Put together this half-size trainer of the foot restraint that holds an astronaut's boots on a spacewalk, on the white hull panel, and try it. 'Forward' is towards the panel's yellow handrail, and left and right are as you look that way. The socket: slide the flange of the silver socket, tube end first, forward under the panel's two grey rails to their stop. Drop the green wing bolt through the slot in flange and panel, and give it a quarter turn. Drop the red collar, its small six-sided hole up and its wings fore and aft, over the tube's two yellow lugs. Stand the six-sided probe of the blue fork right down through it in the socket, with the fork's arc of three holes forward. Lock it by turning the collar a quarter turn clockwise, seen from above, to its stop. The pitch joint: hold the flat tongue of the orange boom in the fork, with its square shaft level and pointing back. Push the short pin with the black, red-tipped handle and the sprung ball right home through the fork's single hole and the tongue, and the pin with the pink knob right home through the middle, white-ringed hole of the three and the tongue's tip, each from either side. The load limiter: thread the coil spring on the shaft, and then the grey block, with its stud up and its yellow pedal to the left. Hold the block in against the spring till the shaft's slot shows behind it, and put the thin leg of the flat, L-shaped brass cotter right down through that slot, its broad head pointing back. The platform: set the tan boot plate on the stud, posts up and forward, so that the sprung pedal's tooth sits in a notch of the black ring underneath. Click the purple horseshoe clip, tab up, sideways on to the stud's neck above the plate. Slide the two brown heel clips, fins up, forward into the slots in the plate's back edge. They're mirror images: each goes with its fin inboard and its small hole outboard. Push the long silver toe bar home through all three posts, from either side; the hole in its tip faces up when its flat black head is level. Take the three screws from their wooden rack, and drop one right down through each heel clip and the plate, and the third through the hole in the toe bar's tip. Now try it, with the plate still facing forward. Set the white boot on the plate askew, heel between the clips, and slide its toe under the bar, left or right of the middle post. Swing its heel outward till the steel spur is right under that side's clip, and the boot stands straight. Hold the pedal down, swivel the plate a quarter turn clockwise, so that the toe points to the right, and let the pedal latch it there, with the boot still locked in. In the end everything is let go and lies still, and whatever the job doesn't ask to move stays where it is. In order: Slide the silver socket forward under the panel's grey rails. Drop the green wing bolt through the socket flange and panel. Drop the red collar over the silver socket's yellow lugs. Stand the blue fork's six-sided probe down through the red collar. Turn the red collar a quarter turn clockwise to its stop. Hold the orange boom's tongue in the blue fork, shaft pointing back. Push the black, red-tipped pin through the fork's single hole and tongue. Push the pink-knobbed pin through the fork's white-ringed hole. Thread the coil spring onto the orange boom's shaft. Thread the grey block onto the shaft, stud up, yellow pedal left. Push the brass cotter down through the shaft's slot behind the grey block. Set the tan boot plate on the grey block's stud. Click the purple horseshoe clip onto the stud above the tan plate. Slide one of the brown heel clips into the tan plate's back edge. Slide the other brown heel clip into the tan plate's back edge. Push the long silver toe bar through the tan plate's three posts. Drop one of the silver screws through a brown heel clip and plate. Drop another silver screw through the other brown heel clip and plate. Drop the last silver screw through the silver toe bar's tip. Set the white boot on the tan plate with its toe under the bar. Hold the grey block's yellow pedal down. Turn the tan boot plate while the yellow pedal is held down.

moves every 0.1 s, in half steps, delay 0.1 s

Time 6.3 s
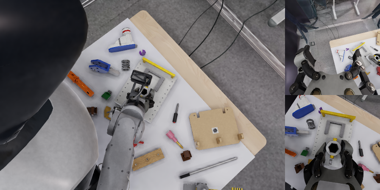C575 R508757321524570567594500466043e477695202 L481697400573559535544499410121e401691314

R495522516
R501506508
R502498504
R502494504
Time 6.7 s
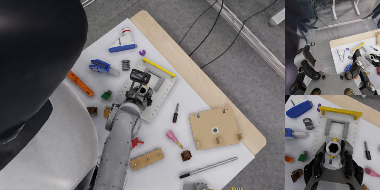C575 R507762323525571566594500465043e476696207 L481697400573559535544499410121e401691314

R502494504
R502494504
R502494504
R502494504
R502496504
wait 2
